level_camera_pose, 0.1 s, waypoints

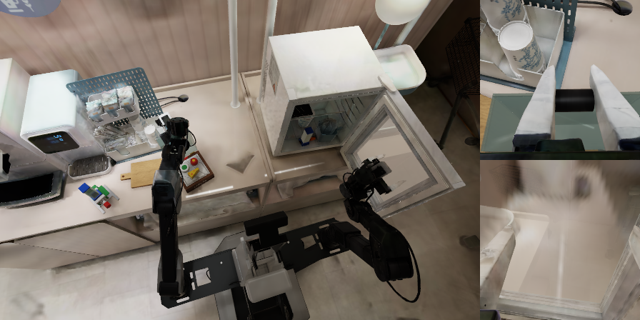R 547 820 357, 91 5 42, 42 -1 -91, 98. L -311 927 597, -47 52 71, 83 -1 55, 32. Camera 1136, 0 90 43, 100 0 0
R637705339591505542542499409098 L422732399453552571583499555032

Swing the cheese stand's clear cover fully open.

R637705339590505542543500409098 L421732399453553571583500556052
